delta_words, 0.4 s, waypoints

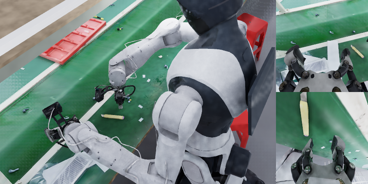R -97 1053 866, -1 100 0, -10 0 99, 61. L -332 909 623, -56 57 60, 74 1 68, 120. Camera 1102, 0 74 67, 100 0 0

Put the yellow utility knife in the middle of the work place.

R left 37 down 5 near 62 cw 13 close 10
